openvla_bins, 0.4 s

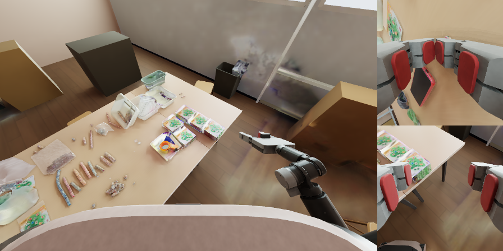R 395 59 819, -2 -17 98, 100 1 2, 105. L -707 611 788, -71 45 54, 70 41 58, 12. Base. Camera 1008, 0 -61 -79

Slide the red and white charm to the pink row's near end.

128 128 128 128 128 128 253 126 126 129 127 133 135 29 128 128 128
